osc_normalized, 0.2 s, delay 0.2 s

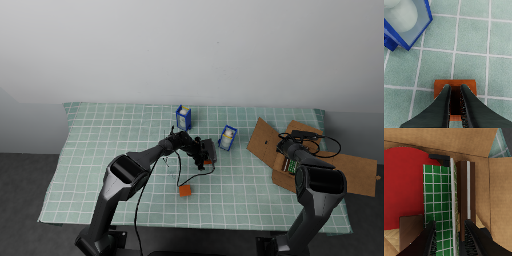R 366 -454 37, 16 -52 -84, -38 -82 44, 26. L 355 -69 23, 8 -58 -81, -99 -13 0, 9. Camera -7 -4 911, 50 1 -87, 3 -100 0

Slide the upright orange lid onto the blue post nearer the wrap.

[-0.004, 0.006, 0.001, 0.198, -0.086, -0.004, 0.36, 0.000, 0.000, 0.000, 0.000, 0.000, 0.000, 1.00]
